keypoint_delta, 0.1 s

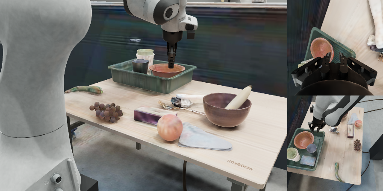R 113 236 1039, 4 93 37, -9 37 -92, 31. Camera 363, 0 35 94, 100 0 0

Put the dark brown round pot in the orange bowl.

R517494462485515476496504472
